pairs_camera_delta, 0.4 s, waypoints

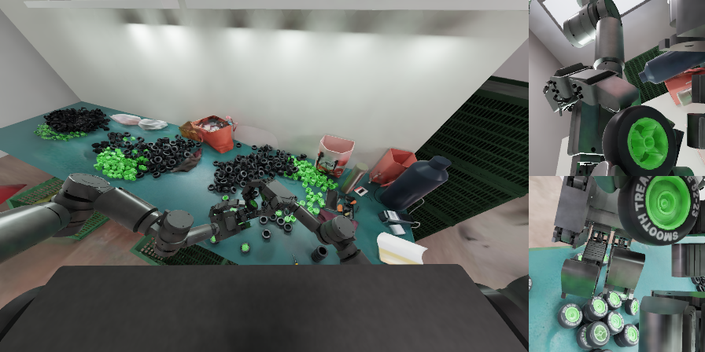R -47 114 585, -74 62 27, 37 70 -61, 39, tips -58 -65 137, -71 -118 137, -41 -123 129, -6 -90 64. L -58 128 596, 73 -62 -29, 62 42 66, 54, tips -57 79 131, -66 138 125, -45 167 129, -11 105 32. Base. Camera 829, 0 -66 -75

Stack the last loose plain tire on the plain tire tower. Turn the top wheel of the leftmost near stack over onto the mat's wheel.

R: position x=+34 y=-30 z=-11 rotation rx=+0.8 ry=+1.0 rz=+0.6 grip=-4 thumb thumb_x=+0 thumb_y=+0 thumb_z=+0 index index_x=+0 index_y=+0 index_z=+0 middle middle_x=+0 middle_y=+0 middle_z=+0 ring ring_x=+0 ring_y=+0 ring_z=+0 | L: position x=+0 y=+0 z=+0 grip=+4 thumb thumb_x=+0 thumb_y=+0 thumb_z=+0 index index_x=+0 index_y=-1 index_z=+0 middle middle_x=+0 middle_y=-1 middle_z=+0 ring ring_x=+0 ring_y=+0 ring_z=+0
